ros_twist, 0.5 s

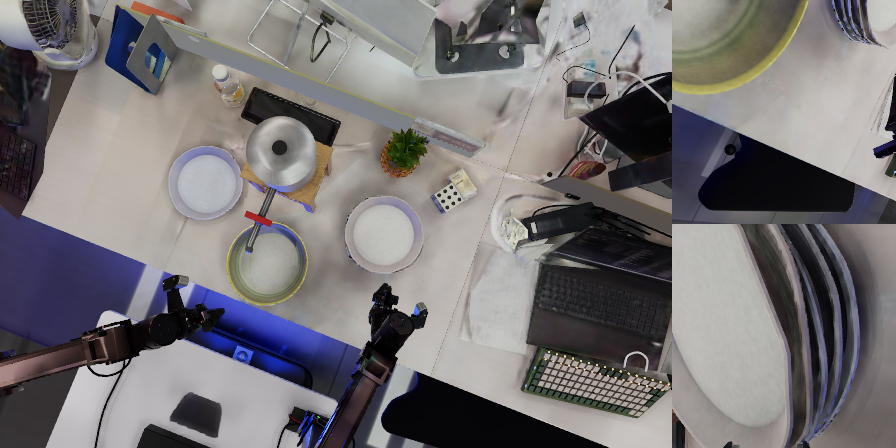R 404 -328 126, 67 17 -72, -70 -16 -70, 17. L 219 15 249, 43 -55 -72, 44 -57 70, 32. Camera 426 -190 1514, 6 2 -100, 36 -93 0

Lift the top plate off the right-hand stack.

right_twist: {linear: {x: 0.049, y: 0.027, z: -0.060}, angular: {x: 0.00, y: 0.00, z: 0.00}}
right_gripper: {position: 0.016}
left_twist: {linear: {x: 0.000, y: 0.000, z: 0.000}, angular: {x: 0.00, y: 0.00, z: 0.00}}
left_gripper: {position: 0.032}
